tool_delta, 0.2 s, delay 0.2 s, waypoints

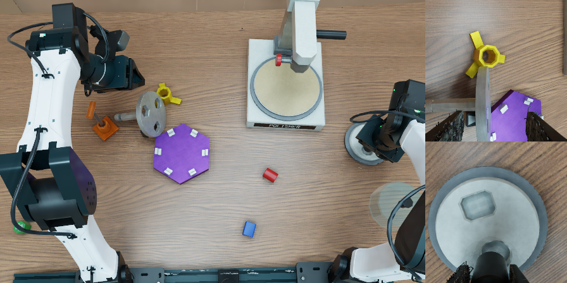R 400 844 293, 14 97 20, 78 2 -62, 25. L -179 738 403, 45 86 23, 89 -43 -13, 44. Camera 903, 1 94 33, 100 -1 0

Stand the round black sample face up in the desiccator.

R498503505498500498475 L480486522504490496501
